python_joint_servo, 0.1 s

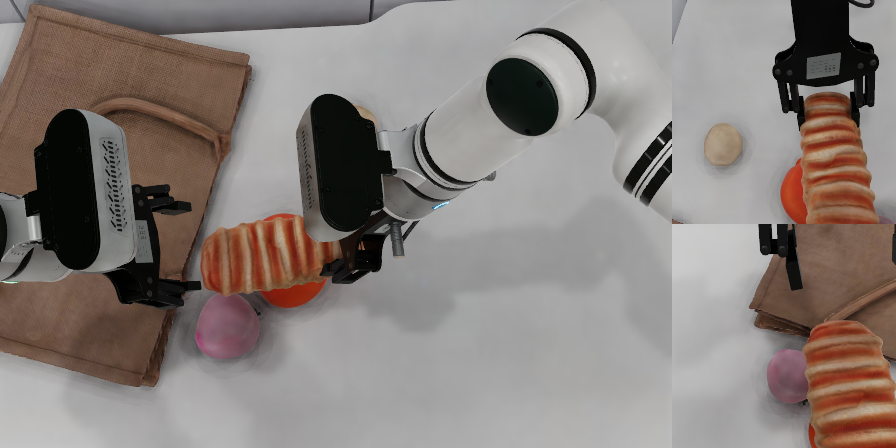R joints 73 97 -129 -48 92 69 -56, 394 5 146, -1 41 -91, 100 3 1, 45. L joints -101 -61 47 -88 -52 -36 144, 380 134 203, 18 -49 -85, -98 -7 -16, 59. Camera 159 19 932, 30 -2 -95, -7 -100 0
right.servo_j([1.279, 1.696, -2.243, -0.845, 1.602, 1.198, -0.973])
right.gripper.move(0.045)
left.servo_j([-1.770, -1.063, 0.823, -1.534, -0.908, -0.633, 2.506])
left.gripper.move(0.059)

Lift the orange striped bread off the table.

right.servo_j([1.314, 1.718, -2.229, -0.771, 1.621, 1.223, -1.042])
right.gripper.move(0.001)
left.servo_j([-1.729, -1.184, 0.745, -1.490, -0.978, -0.543, 2.530])
